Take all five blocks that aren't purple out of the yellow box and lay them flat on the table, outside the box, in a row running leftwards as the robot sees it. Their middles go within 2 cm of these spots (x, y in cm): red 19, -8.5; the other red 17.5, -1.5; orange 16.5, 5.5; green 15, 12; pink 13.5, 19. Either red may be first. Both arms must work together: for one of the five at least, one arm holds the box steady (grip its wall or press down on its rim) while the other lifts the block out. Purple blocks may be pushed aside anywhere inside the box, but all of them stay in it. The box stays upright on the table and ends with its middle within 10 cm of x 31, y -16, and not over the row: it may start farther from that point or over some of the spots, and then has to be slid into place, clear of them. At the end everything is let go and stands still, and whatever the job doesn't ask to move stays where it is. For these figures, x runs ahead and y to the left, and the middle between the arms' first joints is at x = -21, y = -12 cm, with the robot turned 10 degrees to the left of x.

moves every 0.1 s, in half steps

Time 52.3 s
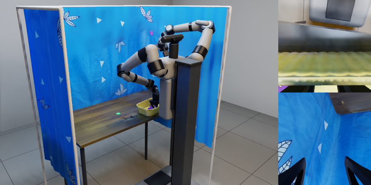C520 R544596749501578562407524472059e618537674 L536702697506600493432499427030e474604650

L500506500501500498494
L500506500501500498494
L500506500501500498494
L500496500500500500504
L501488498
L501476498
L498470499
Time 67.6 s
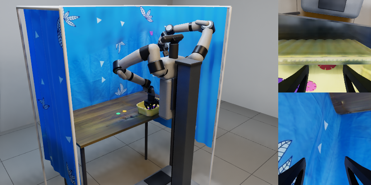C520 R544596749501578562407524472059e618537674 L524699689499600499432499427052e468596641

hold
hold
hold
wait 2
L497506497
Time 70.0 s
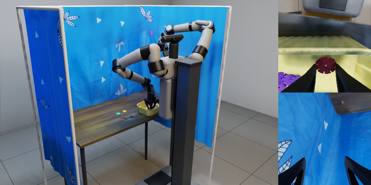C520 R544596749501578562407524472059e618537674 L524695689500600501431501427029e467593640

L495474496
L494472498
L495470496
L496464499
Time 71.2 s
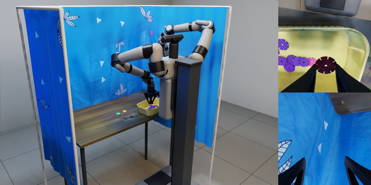C520 R544596749501578562407524472059e618537674 L523681689499600502432501427029e466584636

L499496494
L499496494
L498494496
L498496496
hold
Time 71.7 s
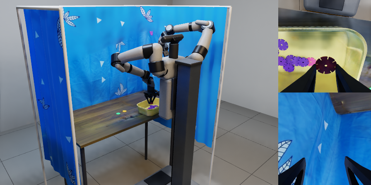C520 R544596749501578562407524472059e618537674 L523681689499600501432500427029e466583636

hold
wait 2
L498500506501502498500e500500500
L495502525508508499500e502500504
L490504554518518500500e504498511
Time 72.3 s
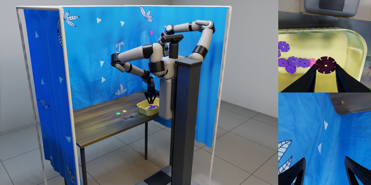C520 R544596749501578562407524472059e618537674 L523681690500600502428502430029e466583636

L482504579528528500500e507496516
L482502591534538499500e509494520
L481502590533546501500e512492523
L476502583529552503500e514492527
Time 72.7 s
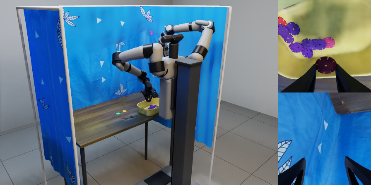C520 R544596749501578562407524472059e618537674 L519682706504597523412514455029e468582640

L470502571523554503500e516492528
L461504554513556506500e517490527
L450506536504556508500e518490528
L440504523496552512500e520490529
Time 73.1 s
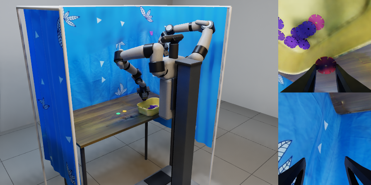C520 R544596749501578562407524472059e618537674 L510683715510596526401511494029e471580645

L428502509489544514500e520490526
L424498498481536513500e518492525
L422494491479528514500e518492522
L428488487477520512500e516494521
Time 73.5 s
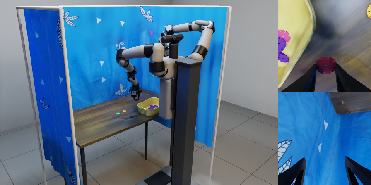C520 R544596749501578562407524472059e618537674 L495683713504599510402503517029e474579649

L439486486480514509500e515494517
L455486492485508509500e511496512
L474490494491504505500e506498508
L493496499e503500505
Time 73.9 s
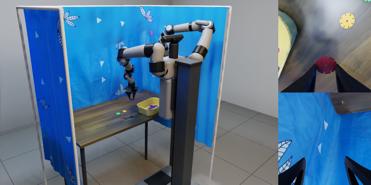C520 R544596749501578562407524472059e618537674 L486681710500600501403499522029e476578651

L499498504
L499500504
hold
hold
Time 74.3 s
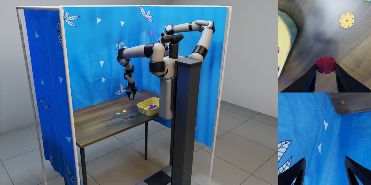C520 R544596749501578562407524472059e618537674 L486681711500600501403500522029e476578652

hold
L500512500
L500524500
L502532501
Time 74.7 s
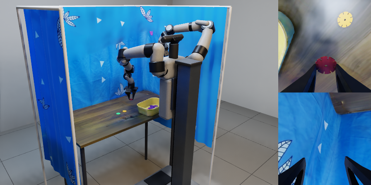C520 R544596749501578562407524472059e618537674 L485682711499600501403499523029e476579652

L506536499
L506536499
L504534498
L504534498
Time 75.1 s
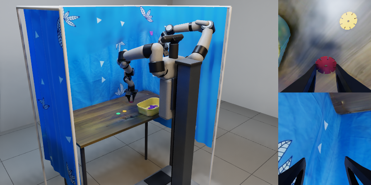C520 R544596749501578562407524472059e618537674 L486688711499600501403499523029e476583653

L506534499
L506536499
L507536498
L505538497
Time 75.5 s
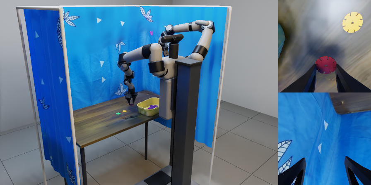C520 R544596749501578562407524472059e618537674 L486694712499600501403499522029e477587655

L504532498
L504532498
L507532498
L507534498
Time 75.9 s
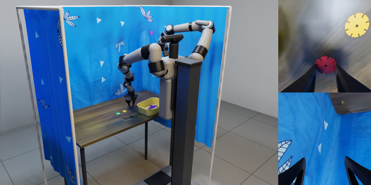C520 R544596749501578562407524472059e618537674 L485699711499600501403499522029e477591656

L507528498
L506522499
L506512499501500498517
L504508498501500498517
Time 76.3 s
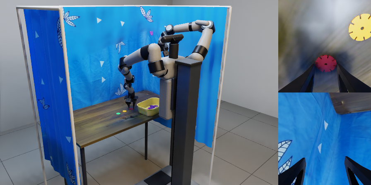C520 R544596749501578562407524472059e618537674 L486702712499600501403499522039e478593656

L504504498501500498511
L504504498
L504492498
L501480498
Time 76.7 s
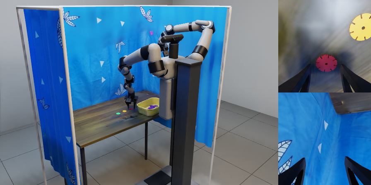C520 R544596749501578562407524472059e618537674 L486701711500600501403500522045e477593656

L501476498
L497472500
L500470497
L500468497
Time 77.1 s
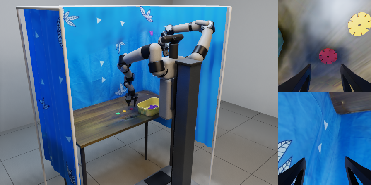C520 R544596749501578562407524472059e618537674 L487696711501600501403500523045e477589655

L496468499
L496468499
L498468499
L499466502
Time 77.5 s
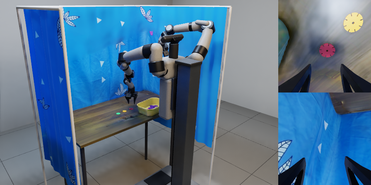C520 R544596749501578562407524472059e618537674 L486690711501600501403500523045e476585654

L500468500
L499466502
L498468499
L497466500
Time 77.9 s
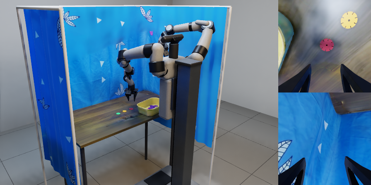C520 R544596749501578562407524472059e618537674 L486684711500600501403500523045e476581653

L498466499
L500470500
L500484500
L501494498
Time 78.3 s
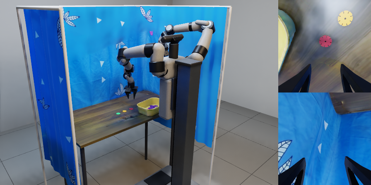C520 R544596749501578562407524472059e618537674 L486680712500600502403499523045e476578652

L503498497
L503498497
L503498497
L503498497
hold
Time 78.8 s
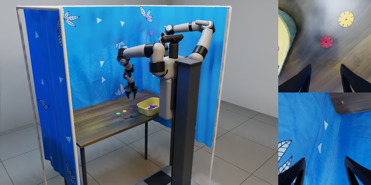C520 R544596749501578562407524472059e618537674 L486680711500600501403500522045e476577652

hold
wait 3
L543504504500518500500e514496514
L641510499502560501500e544488541
L718518477500596500500e572482561
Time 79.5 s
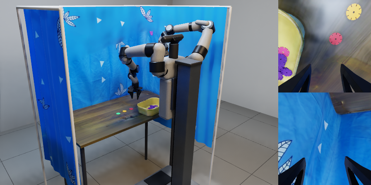C520 R544596749501578562407524472059e618537674 L501681710498600502411497546045e480576655

L707514465498584493500e567486554
L592506479498540499500e534492525
L501504498500506503500
L483502505
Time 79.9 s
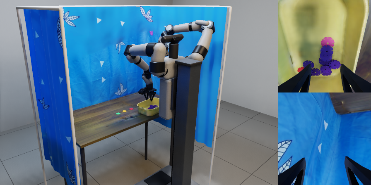C520 R544596749501578562407524472059e618537674 L522682706501600501427500568045e487574661

L492502501
L493502502
L494502501
L496502502
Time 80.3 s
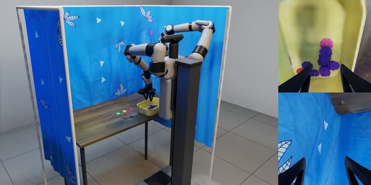C520 R544596749501578562407524472059e618537674 L521682706501600501427500568045e487574661

hold
hold
hold
hold
L500512497
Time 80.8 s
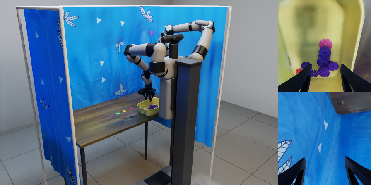C520 R544596749501578562407524472059e618537674 L520682706500600501427500568045e487575661

L500524497
L498532499
L507532498
L507528498
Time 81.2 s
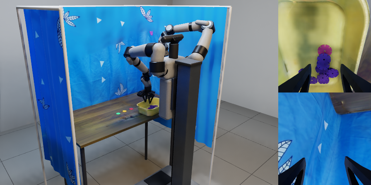C520 R544596749501578562407524472059e618537674 L519687705500600500426500568045e487578661

L506524499
L504522501
L504520501
L504520501
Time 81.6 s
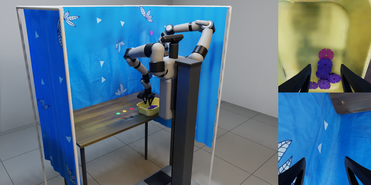C520 R544596749501578562407524472059e618537674 L519691704501600499426501568045e486581662

L503518503
L503516503
L505516504
L505514504
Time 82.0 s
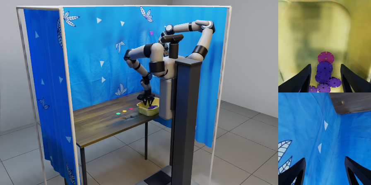C520 R544596749501578562407524472059e618537674 L519694704501600499426501568045e487583662

L503514503
L503512503
L503514503
L505512504
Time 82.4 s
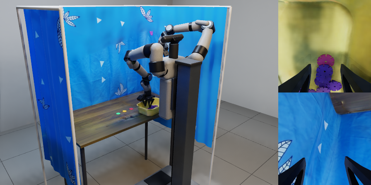C520 R544596749501578562407524472059e618537674 L519696704501600499426501568045e487584663

L505514504
L503510503
L503510503
L503510503
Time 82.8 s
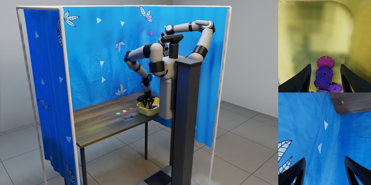C520 R544596749501578562407524472059e618537674 L519697704501600500426501568045e487586663

L504514501
L506514502
L505510504
L505504504
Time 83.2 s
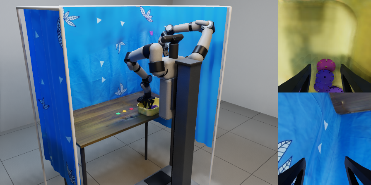C520 R544596749501578562407524472059e618537674 L519699704501600499426501568045e487587663

L503504503
L503502503
L503502503
L505502504
L504502501
hold
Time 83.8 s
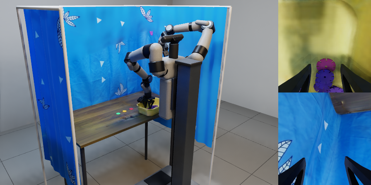C520 R544596749501578562407524472059e618537674 L519699705501600500427500568045e487587663

hold
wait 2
L504508501
L504514501
L504516501
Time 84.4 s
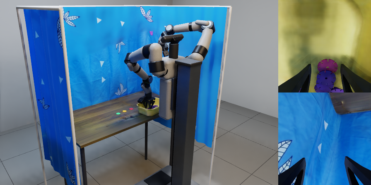C520 R544596749501578562407524472059e618537674 L521701705501600500426501568045e487589664

L500514500
L497510500
L497506500
L497506500502502501478
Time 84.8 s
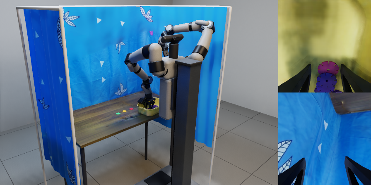C520 R544596749501578562407524472059e618537674 L520702705501600501426500568040e487590664

L497506500502502501478
L504506495498500499489
L502506494498500499494
L502506494497500500494
L502506494497500500494
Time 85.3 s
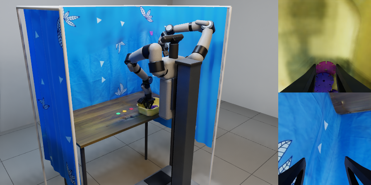C520 R544596749501578562407524472059e618537674 L520702706500600501427499568030e487589664

L499500492498500499504
L496496489
L489490486
L481486479
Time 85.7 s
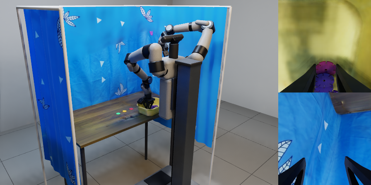C520 R544596749501578562407524472059e618537674 L519701704501600501427500568030e487589663

L483476489
L490470497
L497466497
L498464499
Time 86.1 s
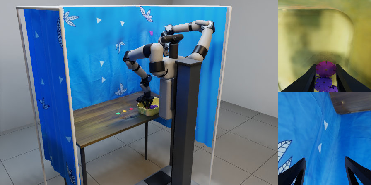C520 R544596749501578562407524472059e618537674 L518697703501600501427500568030e485584662

L497470500
L494472498
L497470495
L497464497
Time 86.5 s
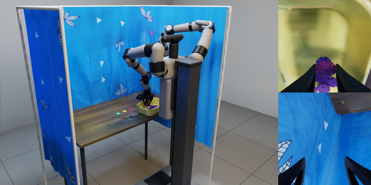C520 R544596749501578562407524472059e618537674 L518692703501600502427499568030e485580661

L496464499
L495464496
L497464495
L498468496
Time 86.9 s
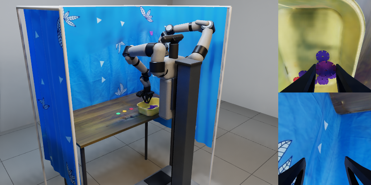C520 R544596749501578562407524472059e618537674 L517686704500600503427498568030e485575659

L498468496
L499466494
L498464496
L498464496
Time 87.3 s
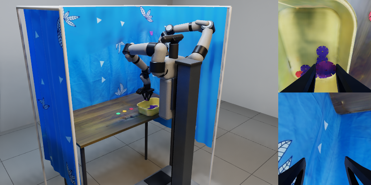C520 R544596749501578562407524472059e618537674 L517680704500600503427498568030e485571658

L498464496
L499464494
L498464496e493484486
L499478494e492494491
